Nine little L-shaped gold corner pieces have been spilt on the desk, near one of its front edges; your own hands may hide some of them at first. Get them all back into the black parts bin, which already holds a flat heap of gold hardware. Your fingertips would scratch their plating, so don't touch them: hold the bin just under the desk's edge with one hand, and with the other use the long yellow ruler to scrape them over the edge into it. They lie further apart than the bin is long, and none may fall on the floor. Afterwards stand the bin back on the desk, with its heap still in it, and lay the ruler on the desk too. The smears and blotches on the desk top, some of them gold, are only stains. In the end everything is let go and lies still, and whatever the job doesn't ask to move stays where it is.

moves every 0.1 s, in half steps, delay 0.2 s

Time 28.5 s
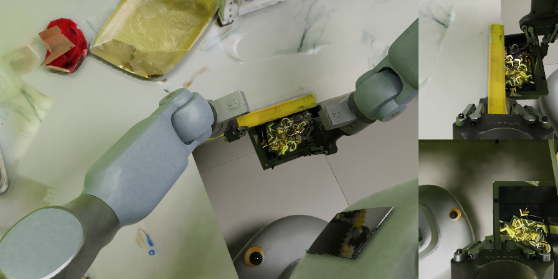C572 R553764324462592489466498594010e622619364 L520742339543586529530517406031e449631249

L500494500
L501494502
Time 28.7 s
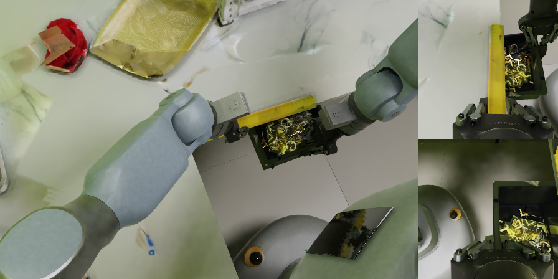C572 R553764324462592489466498594010e622619364 L520742339543586529530517406031e448631249

L501494502
L503496500
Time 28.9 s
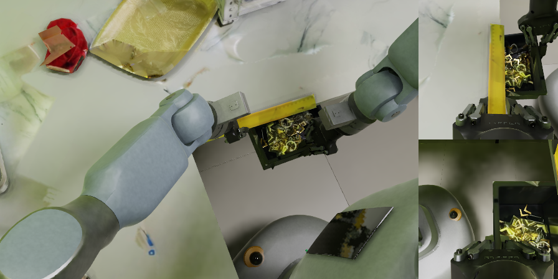C572 R553764324462592489466498594010e622619364 L520742339543586529530517406031e448631249

hold
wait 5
R509500492 L491494502
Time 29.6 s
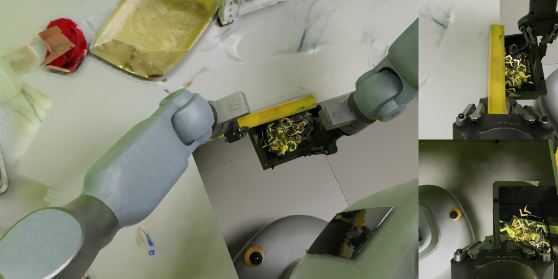C572 R553764324462592489466498594010e622619364 L521741339543586529530517406031e448631249

R517500486 L483490504496500498490
R536502469 L464484510492498497490
R550502454 L448482519492496497490
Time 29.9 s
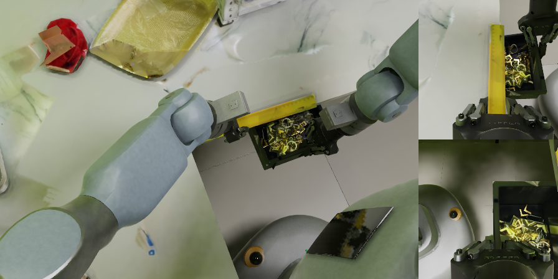C572 R554764324462592489466497594010e623619364 L520740338543586528529516406031e448631249

R540502460 L459488517
R539496463e545504479 L458500515494498500490
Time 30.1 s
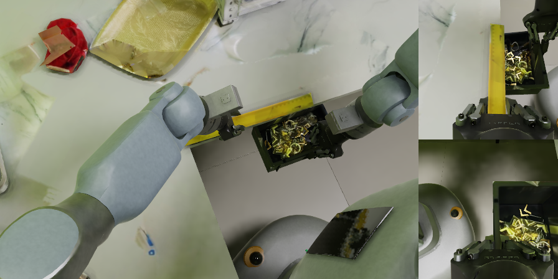C572 R557764321461592490466496594010e625620363 L517739339545586525530512405031e448629249

R546490465e567502468 L452506512489498496490
R543494468 L456506514492496499490
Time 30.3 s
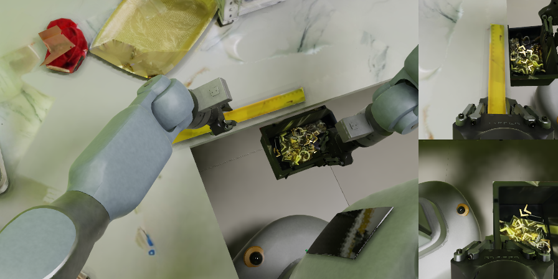C572 R561764317462592489466497594010e628620362 L513738340545586524531510405031e448628249

R534474484 L461508513493496501490
R534452505 L465508509490498498490
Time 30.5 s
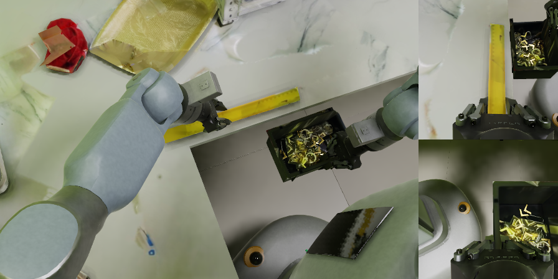C572 R566764314462592489466497594010e635620358 L508738341546586521531506405031e449628250

R532450507 L458508513493498498490
R529444518500506503491e616494349 L467512510
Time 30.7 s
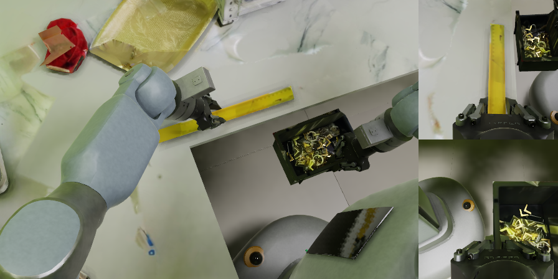C572 R571761313463592488464498593010e647620350 L506738342546587519532503405031e449629251

R534442518 L481512506497498500490
R537444513 L489514502
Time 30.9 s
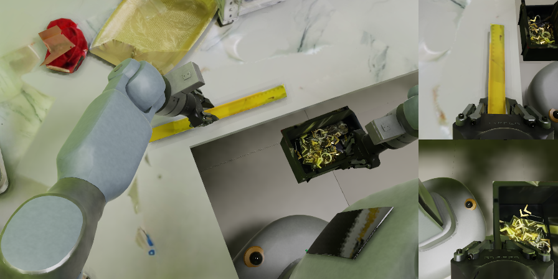C572 R574755314462592488465498594010e665621331 L502739343547587517532501405031e450629252

R537444513 L491514502
R537440513 L496514498
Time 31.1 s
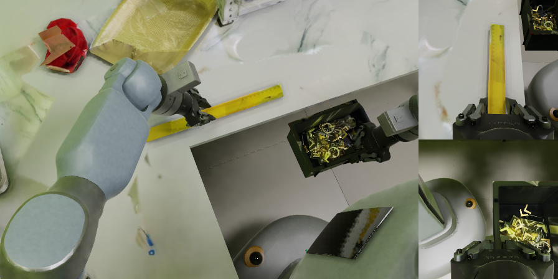C572 R578750316462592488466498594010e671618320 L500740344547587517533501406031e451630252

R537442513 L499514498
R529438512e509444440 L500510500e503516500
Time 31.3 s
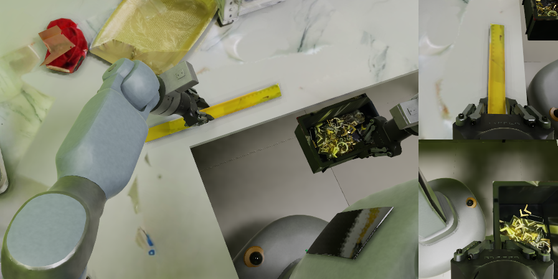C572 R582744318462592488466498594010e675614310 L500741344547587517533500406031e451630253

R523434512e502444448 L498506501e503514500
R516440510
